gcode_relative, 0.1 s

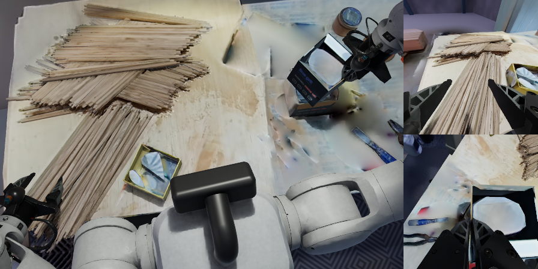R 332 -434 249, -7 25 -97, 89 44 5, 2. L 250 413 164, 76 -28 -59, -34 -94 0, 82. Camera -2 29 1095, 29 -6 -95, -21 -98 0

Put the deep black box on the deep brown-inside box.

T1 G91 G1 X0.1 Y-2.9 Z-3.5 A0.0 B0.0 C0.0 S0.0
